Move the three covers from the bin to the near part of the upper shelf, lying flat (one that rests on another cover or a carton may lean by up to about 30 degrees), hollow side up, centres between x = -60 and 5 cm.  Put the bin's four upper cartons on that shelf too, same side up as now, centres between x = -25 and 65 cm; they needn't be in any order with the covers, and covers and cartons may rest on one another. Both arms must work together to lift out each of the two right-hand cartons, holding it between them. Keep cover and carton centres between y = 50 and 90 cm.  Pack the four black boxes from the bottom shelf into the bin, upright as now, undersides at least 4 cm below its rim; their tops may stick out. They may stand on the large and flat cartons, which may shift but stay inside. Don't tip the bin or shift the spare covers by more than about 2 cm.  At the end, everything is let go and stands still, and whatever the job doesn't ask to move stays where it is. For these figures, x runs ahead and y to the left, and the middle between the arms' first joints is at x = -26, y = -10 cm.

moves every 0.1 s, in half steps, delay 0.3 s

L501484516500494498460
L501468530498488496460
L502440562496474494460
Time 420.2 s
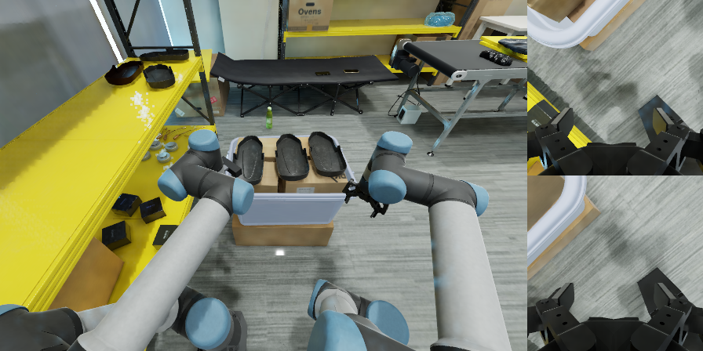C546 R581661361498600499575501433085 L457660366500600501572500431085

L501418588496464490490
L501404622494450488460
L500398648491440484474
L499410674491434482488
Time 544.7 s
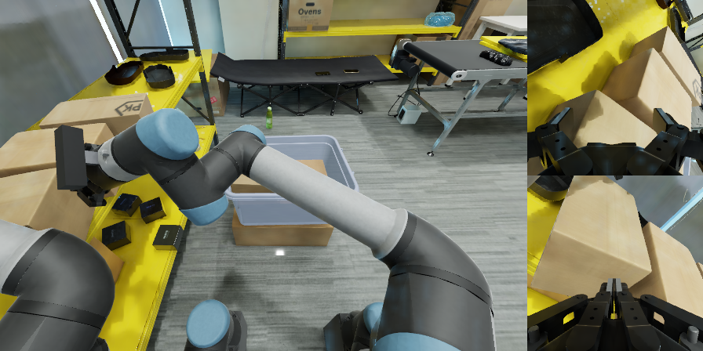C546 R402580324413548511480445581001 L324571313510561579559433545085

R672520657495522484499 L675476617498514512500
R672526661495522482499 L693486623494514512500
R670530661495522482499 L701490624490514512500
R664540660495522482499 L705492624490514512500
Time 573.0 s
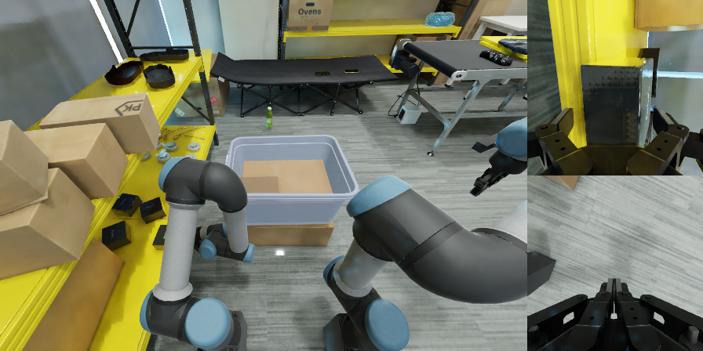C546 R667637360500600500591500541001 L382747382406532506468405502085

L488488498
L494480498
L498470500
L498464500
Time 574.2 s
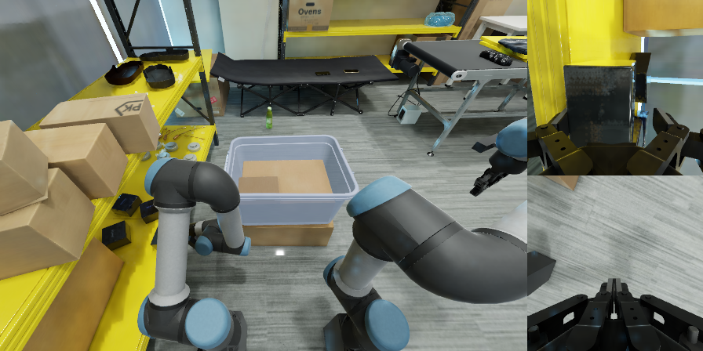C546 R667637360500600500591500541001 L378741382405532502468405501080

L500484496500500500460
L500490496500500500460
L500494498500500500460
L500496498500500500460
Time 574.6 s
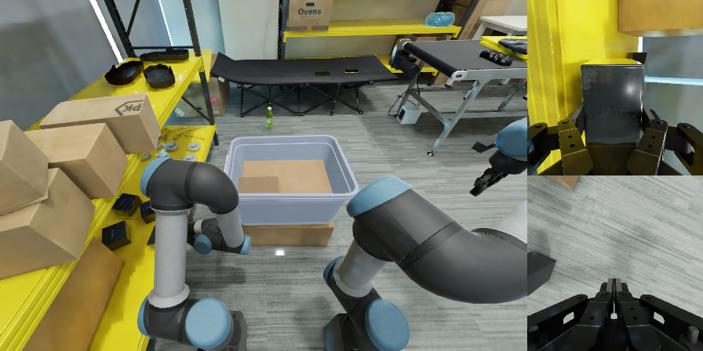C546 R667638360500600500591500541001 L378738382405532502468405501056

L500496498
hold
hold
hold
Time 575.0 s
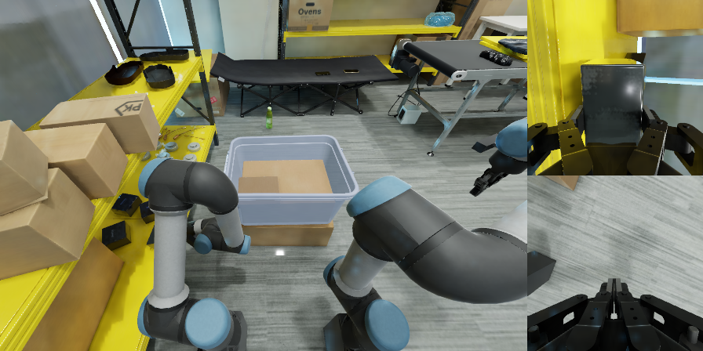C546 R667638360500600500591500541001 L378737382405532502468405501056

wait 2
L500492500
L500482500
L506458504502504494490
L510436506503508486490
L524398511507514476490
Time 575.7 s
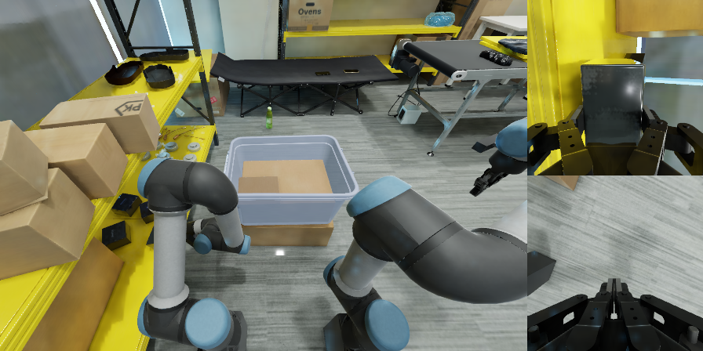C546 R667638360500600500591500541001 L378737382405532502468405501056

L535366517509520466490
L551340522509520464490
L563322526509520464490
L569322525505516472490
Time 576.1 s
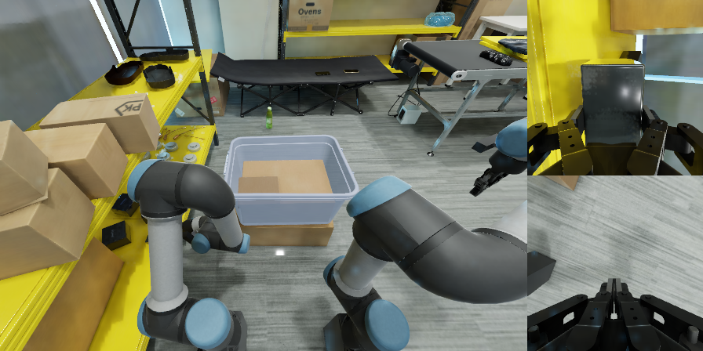C546 R667638360500600500591500541001 L379729382407537505463407500056

L573324523503510476490
L577328529501504482490
L580328537499500486490
L584328553500496494490
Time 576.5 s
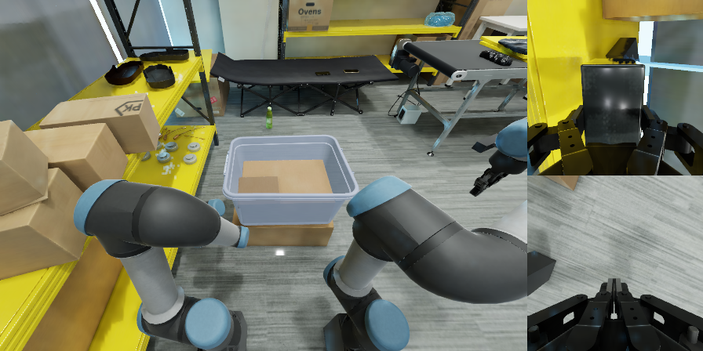C546 R667638360500600500591500541001 L385709385414550513450413501056

L589328569500494502490
L591336582498490510490
L594346594499488518490
L602358602497488524490
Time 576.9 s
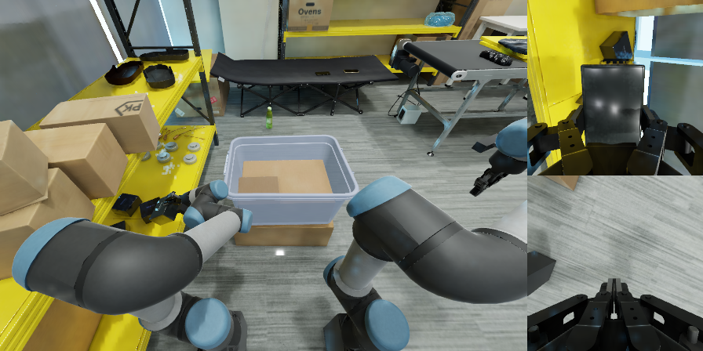C546 R667638360500600500591500541001 L393692389417555514445417501056

L610366608497490526490
L629382613495492528490
L645396618493494526490
L663420620495494522490
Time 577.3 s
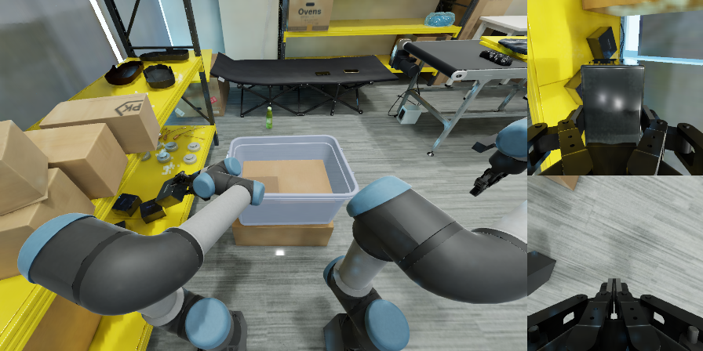C546 R667638360500600500591500541001 L406671400414550509450413500056

L675440619497494520490
L689460621499494516490
L699474624501494516490
L703478624501496516490
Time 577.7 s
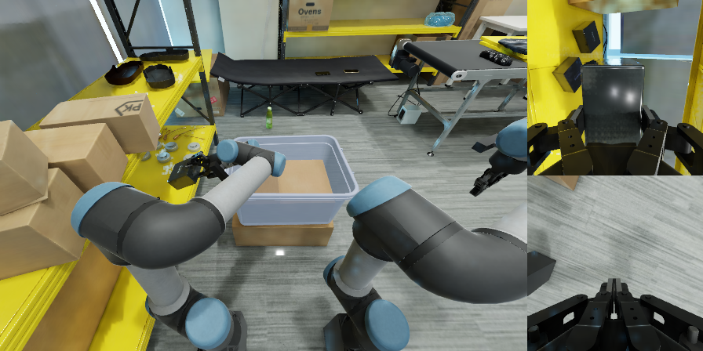C546 R667638360500600500591500541001 L422658414409540505459409500056

L703480626499496516490
L697482622497496516490
L691484619495496514490
L681504617496494506490
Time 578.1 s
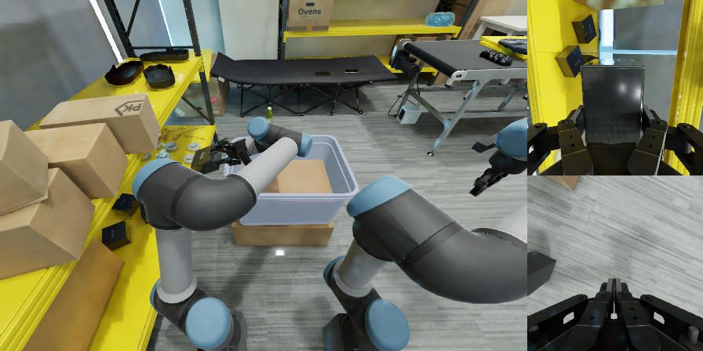C546 R667638360500600500591500541001 L445653429406534503466406499056

L673526615500494498490
L657570618501496480490
L643608621501496464490
L612634608500500460490
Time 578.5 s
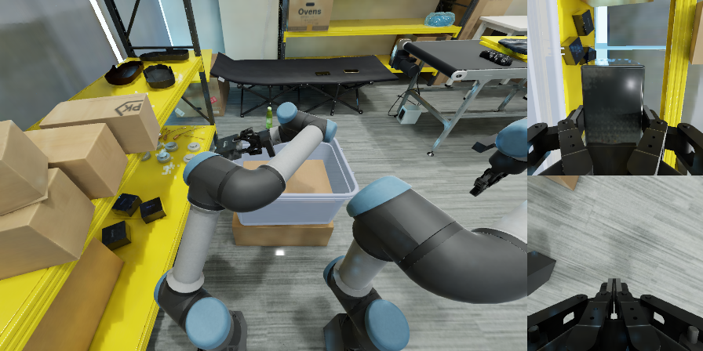C546 R667638360500600500591500541001 L465651442404529501471404500056

L586648595498502458490
L549652570497502470490
L518652549497502480490
L499636530498502488490
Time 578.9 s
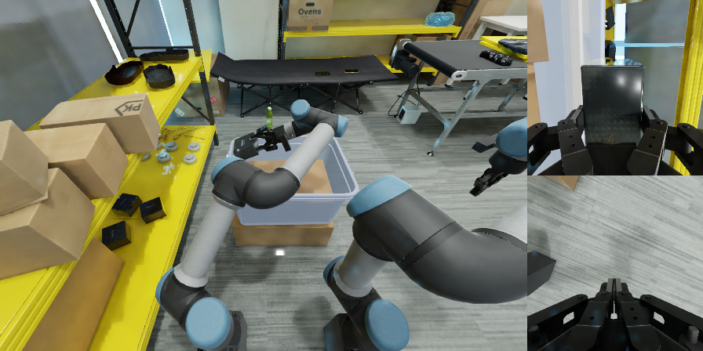C546 R667638360500600500591500541001 L485661457408540499460408499056

L487622519
L482604511
L482590509
L486562505
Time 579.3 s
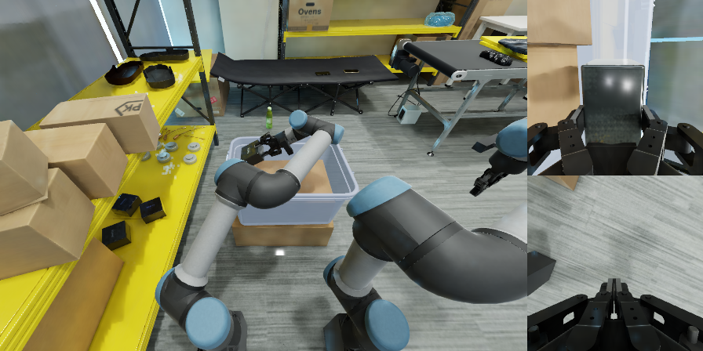C546 R667638360500600500591500541001 L489678464413549500451413500056

L490540504
L494524502
L496516502
L498510502
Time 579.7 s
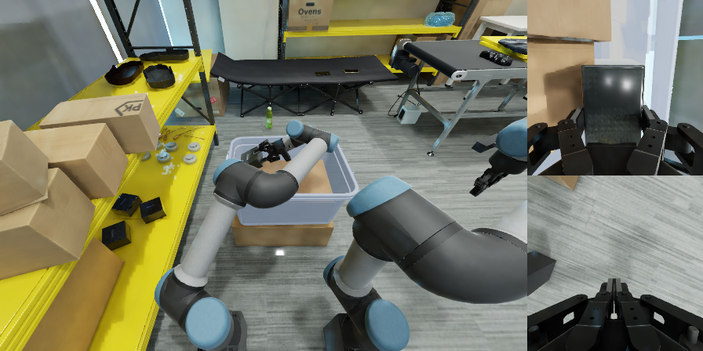C546 R667638360500600500591500541001 L487688465413550500450413500056

L498508502
L498506502
L498506502
L500504500
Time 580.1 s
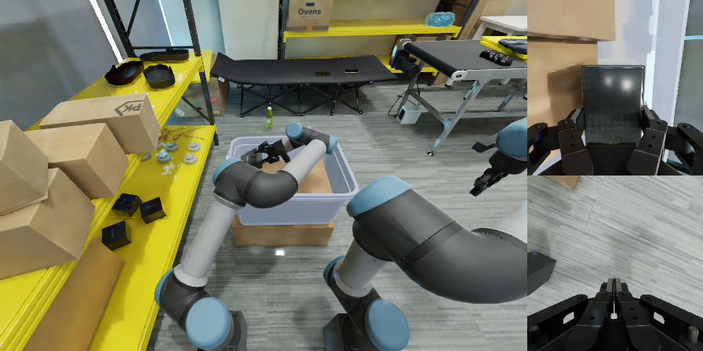C546 R667638360500600500591500541001 L486690465413550500450413500056

hold
hold
hold
hold
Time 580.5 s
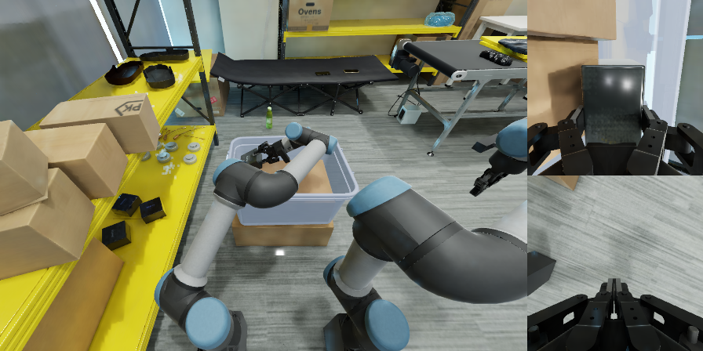C546 R667638360500600500591500541001 L486691466413550500450413501056

hold
L500500500500500500523
L500500500500500500523
L500500500500500500523
L500500500500500500523
L500500500500500500522
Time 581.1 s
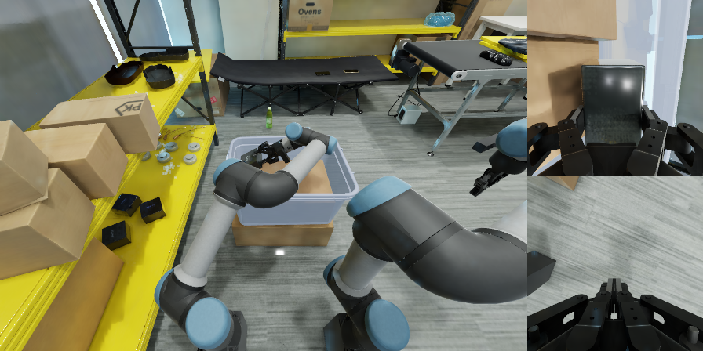C546 R667638360500600500591500541001 L486691466413550500450413501056

L500500500500500500508
hold
hold
hold
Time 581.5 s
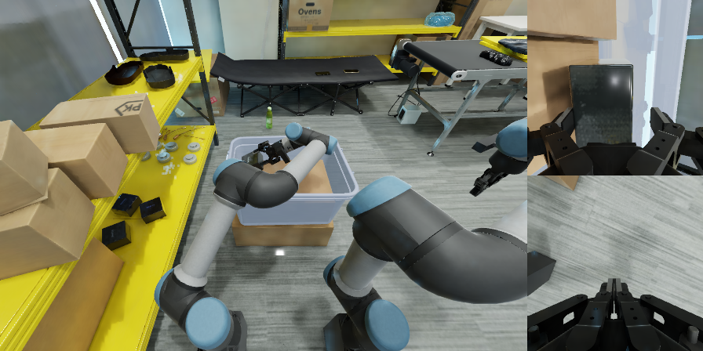C546 R667638360500600500591500541001 L486691466413550500450413501079

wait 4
L500516500
L502532500
L512542500
L522546499
L544522500
L564498499
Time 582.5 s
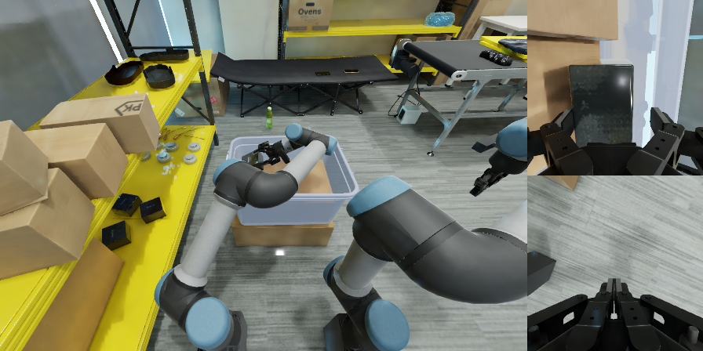C546 R667638360500600500591500541001 L486692466413550500450413501079

L578476501
L586462501
L554448500502498500500
L520440499502496498500
